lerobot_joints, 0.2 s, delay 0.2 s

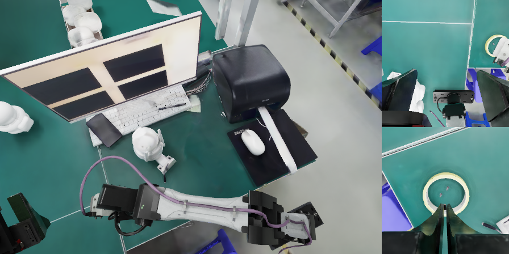R joints 60 134 121 -50 -7 -11, 258 157 81, 12 44 -89, 95 -30 -2, 4. L joints 11 86 108 -85 5 9, 282 354 303, 46 0 -89, 0 -100 0, 87. Camera 172 9 806, 36 -16 -92, -39 -92 1
{"right_j1.pos": 59.6, "right_j2.pos": 134.1, "right_j3.pos": 120.7, "right_j4.pos": -50.2, "right_j5.pos": -7.2, "right_j6.pos": -11.0, "right_grip.pos": 5, "left_j1.pos": 10.8, "left_j2.pos": 85.8, "left_j3.pos": 107.7, "left_j4.pos": -85.0, "left_j5.pos": 5.0, "left_j6.pos": 9.2, "left_grip.pos": 100}

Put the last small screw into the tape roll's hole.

{"right_j1.pos": 59.5, "right_j2.pos": 138.5, "right_j3.pos": 117.1, "right_j4.pos": -46.7, "right_j5.pos": -4.5, "right_j6.pos": -11.0, "right_grip.pos": 0, "left_j1.pos": 10.8, "left_j2.pos": 85.8, "left_j3.pos": 107.7, "left_j4.pos": -85.0, "left_j5.pos": 5.0, "left_j6.pos": 9.2, "left_grip.pos": 100}
